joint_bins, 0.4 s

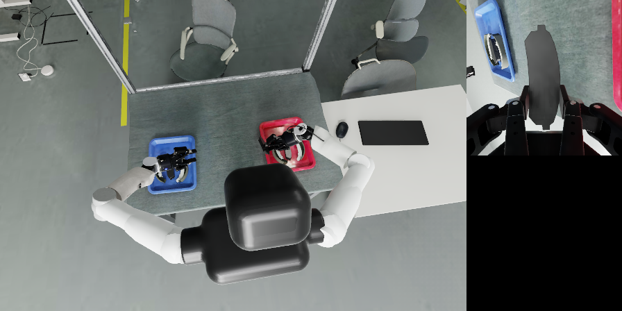R joints -55 -42 76 -79 -44 14 49, 411 -146 172, 0 74 -67, -14 -66 -74, 37. L joints -57 51 -96 -78 -102 16 43, 402 202 197, 25 -92 -30, 34 -21 92, 57. Camera -34 47 1260, 36 -2 -93, -11 -99 -2

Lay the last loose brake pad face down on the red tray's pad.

128 122 128 116 162 148 119 2 121 153 123 117 117 114 119 167
